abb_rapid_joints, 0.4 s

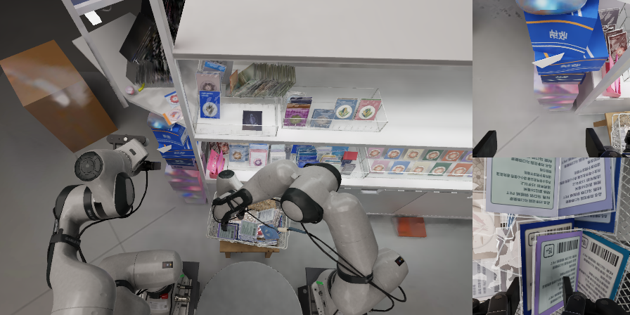R joints 35 48 19 -111 6 144 138, 267 122 63, -38 2 -93, -92 7 38, 46. L joints 8 -63 4 -163 -2 128 11, 350 405 535, 48 1 -88, -1 -100 -1, 89. Camera -84 42 1379, 49 3 -87, 5 -100 -1
T_ROB_R: MoveAbsJ [34.8,48.5,19.1,-111.0,6.0,144.2,137.8], vmax, fine, tool0;
T_ROB_R: g_MoveTo 45.9;
T_ROB_L: MoveAbsJ [8.1,-63.4,3.6,-163.4,-1.7,128.3,11.5], vmax, fine, tool0;
T_ROB_L: g_MoveTo 88.9;

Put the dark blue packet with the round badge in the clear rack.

T_ROB_R: MoveAbsJ [27.6,43.2,22.1,-121.1,8.7,145.8,133.3], vmax, fine, tool0;
T_ROB_R: g_MoveTo 35.1;
T_ROB_L: g_MoveTo 89.0;
